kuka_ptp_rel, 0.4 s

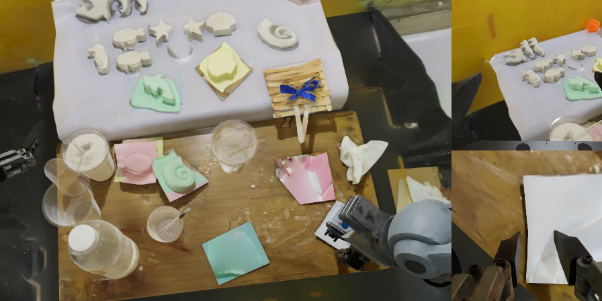R joints 59 42 -139 131 92 -21 16, 264 -216 12, 10 14 -98, 82 -57 1, 33. L joints 98 -63 -73 -134 -38 36 26, 424 342 274, 93 -23 -27, -25 -97 -2, 101. Camera 131 -4 910, 34 2 -94, 1 -100 -1

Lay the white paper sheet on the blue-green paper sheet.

R: PTP_REL {A1 0.37, A2 -0.10, A3 -0.15, A4 0.16, A5 0.07, A6 -0.07, A7 0.08}
R: GRIP(0.0)
